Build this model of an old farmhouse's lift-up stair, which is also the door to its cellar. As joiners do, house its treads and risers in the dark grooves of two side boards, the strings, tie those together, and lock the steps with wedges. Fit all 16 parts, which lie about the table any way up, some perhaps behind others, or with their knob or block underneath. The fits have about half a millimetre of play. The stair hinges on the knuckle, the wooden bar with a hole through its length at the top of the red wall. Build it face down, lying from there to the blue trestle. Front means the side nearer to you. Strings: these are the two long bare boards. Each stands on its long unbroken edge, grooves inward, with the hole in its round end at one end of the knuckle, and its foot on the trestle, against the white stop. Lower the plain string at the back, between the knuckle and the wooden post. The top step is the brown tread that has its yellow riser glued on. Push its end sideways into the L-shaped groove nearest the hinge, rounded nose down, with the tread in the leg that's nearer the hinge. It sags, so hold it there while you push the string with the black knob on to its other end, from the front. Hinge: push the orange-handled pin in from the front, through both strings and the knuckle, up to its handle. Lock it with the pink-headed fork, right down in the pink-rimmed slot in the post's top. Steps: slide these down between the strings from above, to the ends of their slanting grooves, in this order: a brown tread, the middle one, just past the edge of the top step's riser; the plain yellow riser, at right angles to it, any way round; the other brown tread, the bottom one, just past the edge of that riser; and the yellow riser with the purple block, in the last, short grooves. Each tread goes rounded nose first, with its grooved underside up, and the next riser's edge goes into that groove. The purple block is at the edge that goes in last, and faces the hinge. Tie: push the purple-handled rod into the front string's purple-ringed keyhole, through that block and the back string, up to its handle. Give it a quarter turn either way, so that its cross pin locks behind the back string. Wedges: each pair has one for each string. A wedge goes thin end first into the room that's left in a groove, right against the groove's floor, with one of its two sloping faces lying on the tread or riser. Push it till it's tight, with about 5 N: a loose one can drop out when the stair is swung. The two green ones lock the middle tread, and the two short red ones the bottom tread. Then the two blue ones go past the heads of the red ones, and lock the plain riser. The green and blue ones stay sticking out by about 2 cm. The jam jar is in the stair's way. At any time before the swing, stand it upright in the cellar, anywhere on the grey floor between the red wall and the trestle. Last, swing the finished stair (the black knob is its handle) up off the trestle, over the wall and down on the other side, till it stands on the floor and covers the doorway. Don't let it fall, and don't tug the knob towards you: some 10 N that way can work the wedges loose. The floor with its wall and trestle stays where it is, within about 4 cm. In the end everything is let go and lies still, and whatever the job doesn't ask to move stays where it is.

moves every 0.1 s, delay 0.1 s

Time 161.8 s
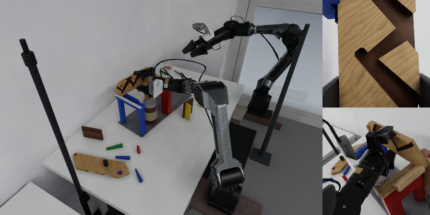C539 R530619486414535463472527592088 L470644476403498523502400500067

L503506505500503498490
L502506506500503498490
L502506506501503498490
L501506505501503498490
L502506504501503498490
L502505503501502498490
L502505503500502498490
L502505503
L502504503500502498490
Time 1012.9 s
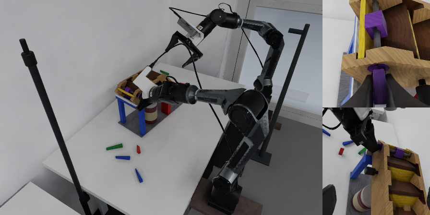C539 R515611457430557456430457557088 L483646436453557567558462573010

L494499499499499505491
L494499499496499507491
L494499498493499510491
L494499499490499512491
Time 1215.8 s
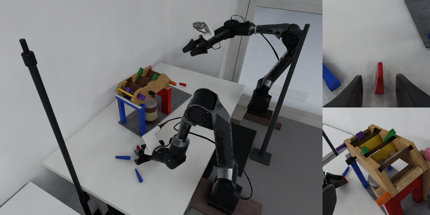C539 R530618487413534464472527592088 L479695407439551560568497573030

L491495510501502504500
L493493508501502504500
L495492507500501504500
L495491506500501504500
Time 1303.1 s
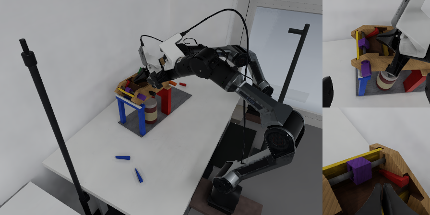C539 R474636452418557498471461588000 L500608418446554565568482571088

L491493504502499504500
L493495503501499503500
L496497502
L498496501
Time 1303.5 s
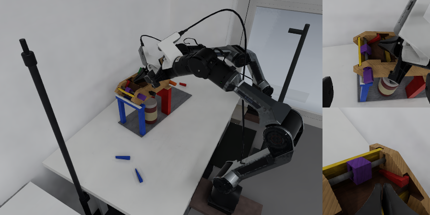C539 R474636452418557498471461588000 L498608419444552565567483572088

L499496501
L499496501
L499496501
L500496501
L500496501
L500496501
L500496501
L500496501
L500496501
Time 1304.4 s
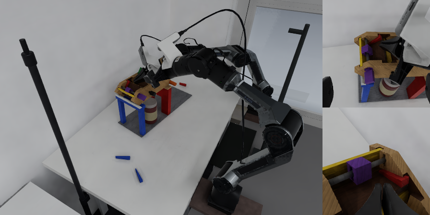C539 R474636452418557498471461588000 L498608419443551565567483572088

L500497501
L500498500
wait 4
R497502500
R494503500
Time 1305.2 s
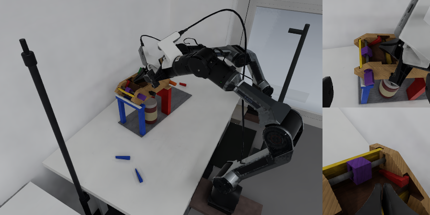C539 R474636452418557498471461588000 L497607419443551565567483572088

R492505500501500500500
R491506500
R491507500
R492506500
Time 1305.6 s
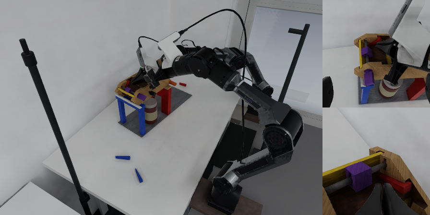C539 R471638451418557498471461587000 L497607419443550565567483572088

R492505501501500500500
R492505501
R492504502
R492504503501499501500
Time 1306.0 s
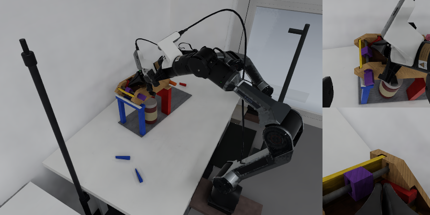C539 R468640451417556499471460587000 L497607419443550565567483572088

R495502503
R495499505
R494498506
R493498508
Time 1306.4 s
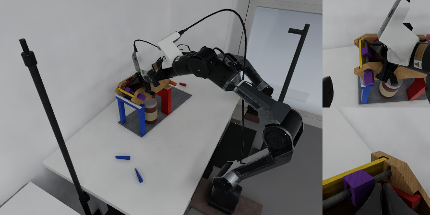C539 R466641450417556499471459586000 L497607419443550565567483572088

R495499508
R497498508
R499497506
R500497505
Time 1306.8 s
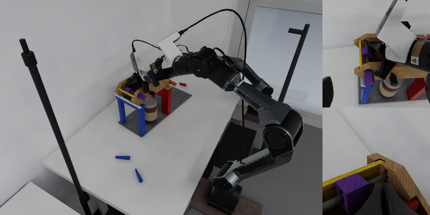C539 R465641451417556499470459586000 L497607419443550565567483572088

R500497505
R500497505
R500497505
R500497505
R500497505
R500497505
R500497505
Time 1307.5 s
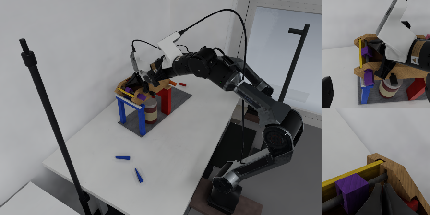C539 R465642451417556498470459586000 L497607419443550565567483572088

R500497505
R500497505
R500497505
R500497505
R500497505
R500497504
R500497504
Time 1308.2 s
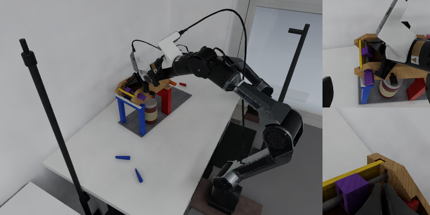C539 R465642451417556498470459586000 L497607419443550565567483572088

R500497504
R500497504
R500497504
R500497504
R500497504
R500498502
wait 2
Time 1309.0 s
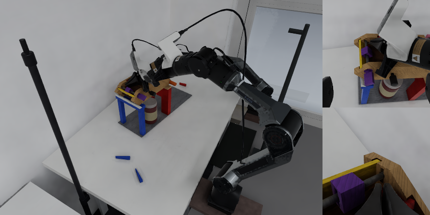C539 R465641452417556498471459586000 L497607419443550565567483572088

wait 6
R499499504
R499499506500501500500
R498500509
R498500510501502501500
R497500510
R497500512
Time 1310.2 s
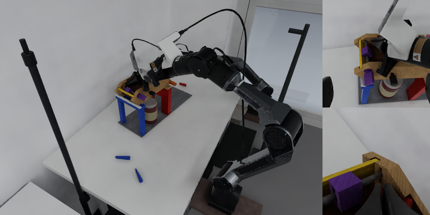C539 R465641453417556498470459586000 L497607419443550565567483572088

R496500514501503501500
R496500514501503501500
R496500513501503501500
R496500513501503501500
R496500513501503501500
R496500513501503501500
R496500513501503501500
R496500513
R497500512
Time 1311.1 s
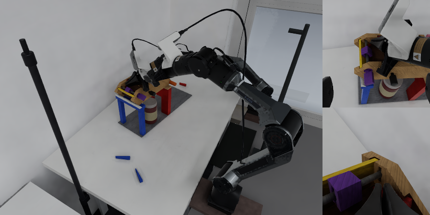C539 R464641453417556498471459587000 L497607419443550565567483572088

R497500511
R497500511
R497501511
R497501511
R497500511
R497500511
R497500511
R497501511
R497500511
R497500511
R496500514
R496500517501503501500
R496500518501503501500
R496500518501503501500
R496500518502503501500
R496500517502503501500
R496500517502503501500
R496500517502503501500
R496500517502503501500
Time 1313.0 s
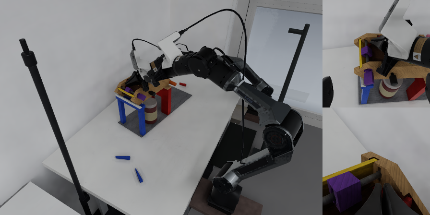C539 R464641453417556498472460587000 L497607419443550565567483572088

R496500518502502501500
R496500518502502501500
R496500517502503501500
R496500517502503501500
R496500517502503501500
R496500517502502501500
R496500517502502501500
R497500514
R497500511
R498500509501501500500
R498500506
R499500504
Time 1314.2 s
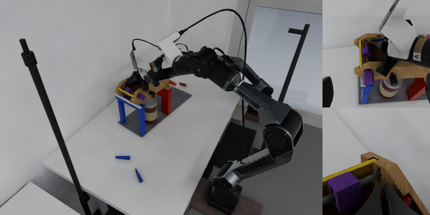C539 R464641453417556499472461588000 L497607419443550565567483572088

R500500501500500500500
hold
R499500502
R499500502
R499500502
R499500502
R499500502
R499500502
R499500502
R499500502
R499500502
R499500502
R499500502
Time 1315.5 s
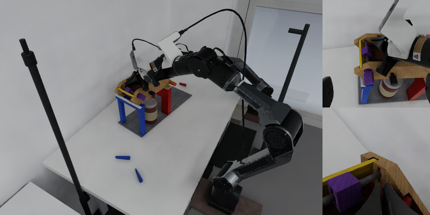C539 R464641453417556499472461588000 L497607419443550565567483572088

R499500502
R501500499
R503500496501499500500
R505500493
R506500490501498500500
R512496490
R517492490
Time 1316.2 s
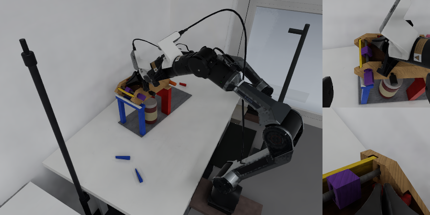C539 R465641454417556500472460587000 L497607419443550565567483572088

R521488489
R522488486
R516492484
R510495482499497500500
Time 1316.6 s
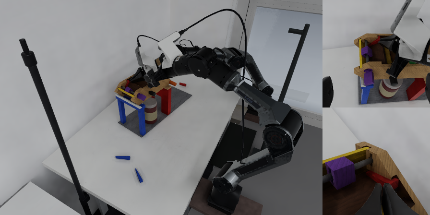C539 R470638456417556502473458587000 L497607419443550565567483572088

R506499480499496500500
R505502479499496499500
R505502479499496499500
R505501479498496499500
R505502480498496499500
R505502480499496499500
R505502480499496499500
R505501480498497499500
R505502479498497499500
R505501479498497499500
R505502480499496499500
R505502480499496499500
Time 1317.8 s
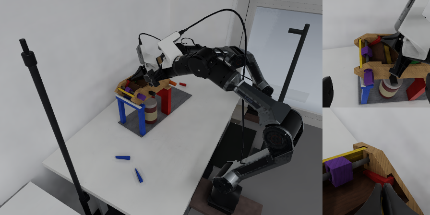C539 R471636457417556502474458587000 L497607419443550565567483572088

R505503479499496499500
R505503479498497499500
R505503480498497499500
R505503480498496499500
R505503479499496499500
R505503480499496499500
R505503479498496499500
R505503480498496499500
R505503479499496499500
R505503480499496499500
R505503479498496499500
R505503480498496499500
R505503480499496499500
R500500500500500500500
hold
R501500497
R502500489
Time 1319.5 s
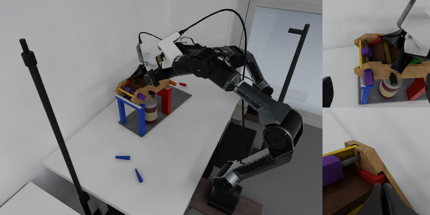C539 R470636461417555504476458587000 L497607419443550565567483572088

R503501483499497500500
R503501482499497500500
R503502482499497499500
R503502481499497499500
R503502481499497499500
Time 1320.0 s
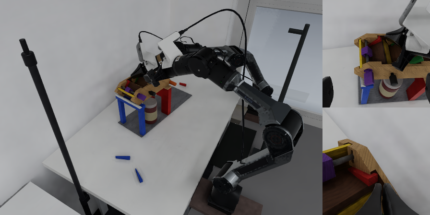C539 R470635461416555505477457587000 L497607419443550565567483572088

R504504481499497499500
R504506481499497498500
R504507481499496498500
R504507481499496498500
R504507481499497498500
R504506481499497498500
R504506481499497498500
R504507481499497498500
R504506481499497498500
R504507481499497498500
R504506481499496498500
R504506481499496498500
R504507481499497498500
R504507481499497498500
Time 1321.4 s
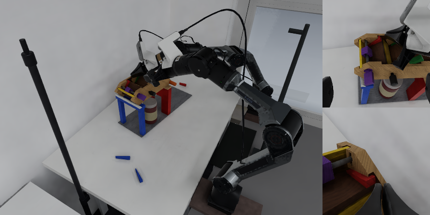C539 R470634461416554505477457587000 L497607419443550565567483572088

R504506481498497498500
R504506481499497498500
R504507481499497498500
R504507481499497498500
R504506481499497498500
R504506481499496498500
R504507481499497498500
R504506481499497498500
R504506481498497498500
R504507481499497498500
R504506481499497498500
R504506481499497498500
R504507481499497498500
R504506481499497498500
R504506481499497498500
R503505486499497499500
R501502495500499500500
R500500499500500500500
R500499496
R501500490
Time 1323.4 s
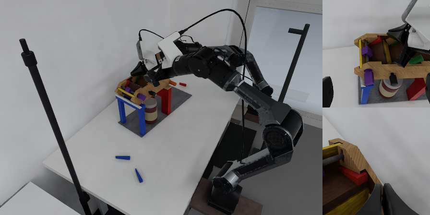C539 R469634465416554507479456587000 L497607419443550565567483572088

R502502485
R502504483499497499500
R502504482499497499500
R503504483499497499500
R503503483499497499500
R502504483499497499500
R502504483499497499500
R503504483499497499500
R503504483499497499500
R502504483499497499500
R502504483499497499500
R503504483499497499500
R503504483499497499500
R502504482499497499500
R502504483499497499500
R503504483499497499500
R503504483499497499500
R502504483499497499500
R502504483499497499500
R503504482499497499500
R503504483499497499500
R502504483499497499500
R502504482499497499500
R503504483499497499500
R503504483499497499500
R502504483499497499500
R502504482499497499500
R503504482499497499500
R503504483499497499500
R502504483499497499500
R502504482499497499500
R503504482499497499500
R503504482499497499500
R503504482499497499500
R502504482499497499500
R502505482499497499500
R502504484499497499500
R502504484499497499500
R502504484499497499500
R502504483499497499500
R502504483499497499500
R502504486
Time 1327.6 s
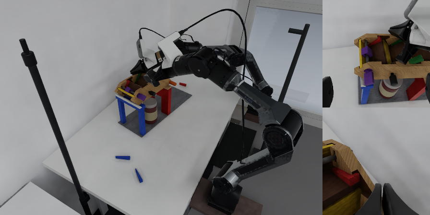C539 R469633465416553507479456587000 L497607419443550565567483572088

R502504488
R502504489
R502504489
R502503490
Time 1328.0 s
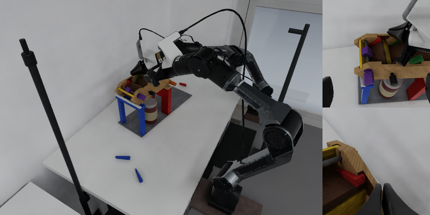C539 R469634464416554507479456587000 L497607419443550565567483572088

R501503490
R501503490
R502502489
R502502490
R501502490
R501502490
R501502490
R501498490494499501500
R500494491490500502500
R499488492486501503500
R498482495483501505500
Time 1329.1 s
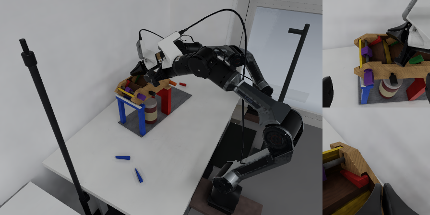C539 R469634463416554504479460589000 L497607419443550565567483572088

R497480498480502505500
R497481499478502505500
R499486496477502504500
R499492493477501502500
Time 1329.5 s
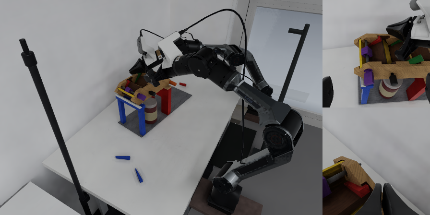C539 R468630463414552497483477596000 L497607419443550565567483572088

R501500492480501500500
R501506492483500498500
R501508492487500498500
R501505493489500499500
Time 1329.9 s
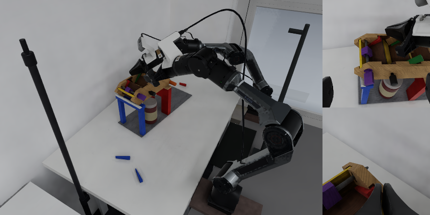C539 R468632461415552489485497599000 L497607419443550565567483572088

R501504493490500499500
R501503494490500500500
R502502494490500500500
R502501494491500500500
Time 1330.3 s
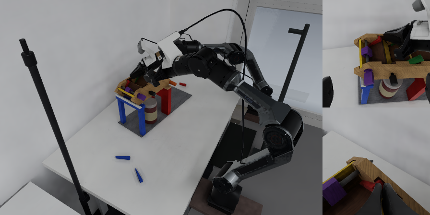C539 R469635460417554486486504599000 L497607419443550565567483572088

R501498495493500500500
R500496496495500501500
R500494497496500501500
R500495497496500501500
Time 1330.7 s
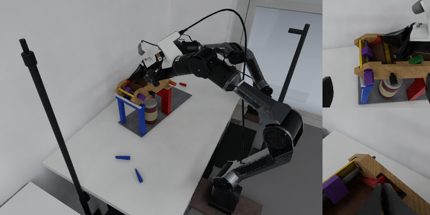C539 R469636460417554485487507599000 L497607419443550565567483572088

R500495497496500501500
R500495497496500501500
R500495497496500501500
R500494497496500501500
R500495497497500501500
R500495498
R500495499
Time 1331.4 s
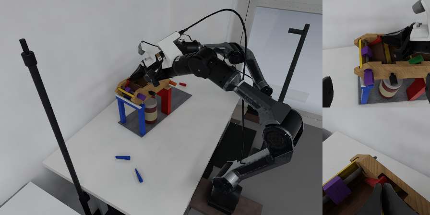C539 R469636459417554484487509599000 L497607419443550565567483572088

R500495499
R500495499
R500495498
R500495499
R500495499
R500496498
R500496499
R500496499
R500496499
R500496499
R500496499
R500496499
R500497499
hold
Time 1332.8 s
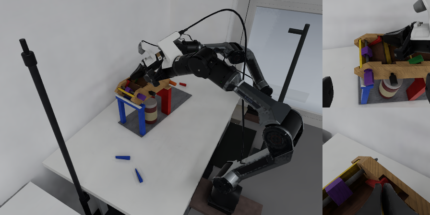C539 R469635459417553483487510599000 L497607419443550565567483572088

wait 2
R498499500501500501500
R497499501
R496500502502500502500
R495503503
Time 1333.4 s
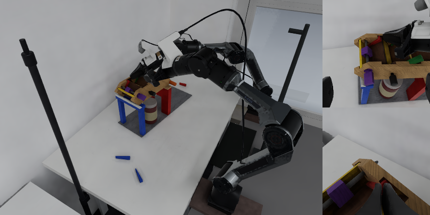C539 R469634459416552483487510599000 L497607419443550565567483572088

R495505503
R496507503
R497508502
R497510501
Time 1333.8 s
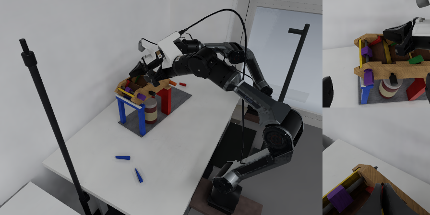C539 R468632460415550483487510599000 L497607419443550565567483572088

R497510501
R497510501
R498510501
R498510501
R498508501
R498508501
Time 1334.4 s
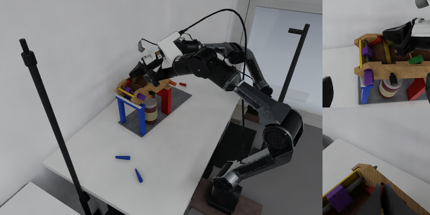C539 R468633460415550483487510599000 L497607419443550565567483572088

R498508501
R498507501
R498506501
R499506501
R499506501
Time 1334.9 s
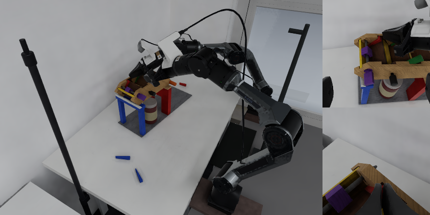C539 R468633460415550483487510599000 L497607419443550565567483572088

R499506501
R499506501
R499506501
R499506501
R499506501
R499506501
R499505501
R500503501
R500502501
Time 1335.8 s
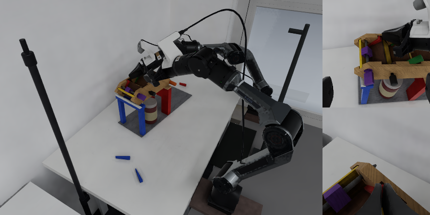C539 R468634460416551484486509599000 L497607419443550565567483572088

R500502501
R500502501
R500502501
R500502501
R500502501
R500502500
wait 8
R499502499
R498503498
R497504497
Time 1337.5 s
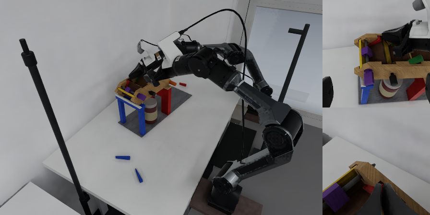C539 R467635460416551484486508599000 L497607419443550565567483572088

R497503496
R496500496
R496497496
R497494496
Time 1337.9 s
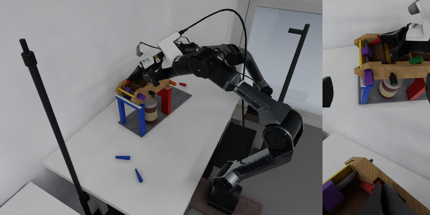C539 R466638460416553485487508599000 L497607419443550565567483572088

R498495496
R499497496
R499498496
R500498496
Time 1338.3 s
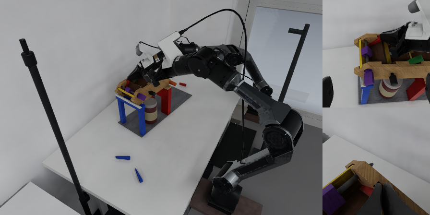C539 R466637460416552485487509599000 L497607419443550565567483572088

R500498496
R500498496
R500498496
R500498496
R500498496
R500498496
R500498497
R500498497
R500498498
R500498498
R500499498
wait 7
R500503498501500499500
R500506497
R501509496500499498500
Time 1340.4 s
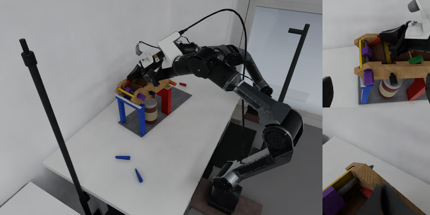C539 R465637460415551485487508599000 L497607419443550565567483572088

R501512496500499497500
R501512496500499497500
R501514495500499497500
R501517495499499496500
R501517494499499496500
R501517495500499496500
R501517495500499496500
R501517495500499496500
R501517495499499496500
R501516495499499496500
R501516495500499496500
R501516495500499496500
R501516495500499496500
R501516495500499496500
R501516495500499496500
R501515495500499496500
R501514496500499497500
R501513496500499497500
R501513496500499497500
R501513496500499497500
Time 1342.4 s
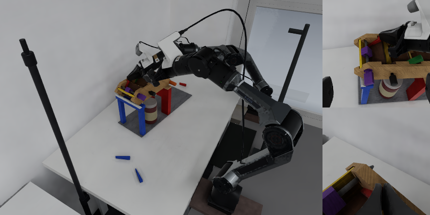C539 R465637460415551485487508599000 L497607419443550565567483572088

R501513496500499497500
R501513496500499497500
R501513496500499497500
R501513496500499497500
R501513496500499497500
R501513496500499496500
R501516495500499496500
R500518493500499496500
R500518493500499496500
R500517494500499496500
R500517493500499496500
R500517494500499496500
R500517494500499496500
R500517493500499496500
R500517494500499496500
R500517494500499496500
R500517494500499496500
R500517493500499496500
R500517494500499496500
R500517494500499496500
R500517494500499496500
R500517494500499496500
R500513495500499497500
R500509497500499498500
R500505498500500499500
R500501500
hold
R500502499
R500503499
R500502499
R500502499
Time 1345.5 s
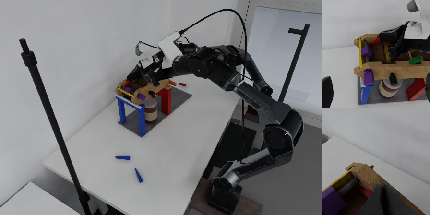C539 R465637460416551485487508599000 L497607419443550565567483572088

R500502499
R500503499
R500502499
R500502499
R500502499
R500502499
R500502499
R500502499
R505496506
R510490512
R514486517
R517479522
R513477521
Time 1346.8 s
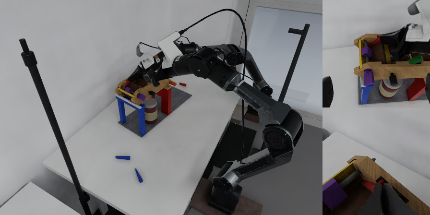C539 R468638459418554483486509599000 L497607419443550565567483572088

R508475520501502504500
R504471517500502506500
R503470515500502506500
R502469515500502507500
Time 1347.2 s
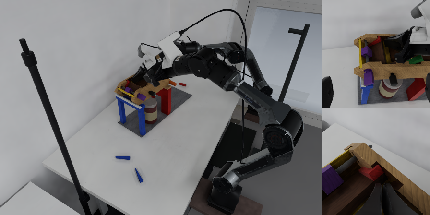C539 R470640461420557483485509598000 L497607419443550565567483572088

R502469515500503507500
R502469515500503507500
R502469515500503507500
R501469515500502507500
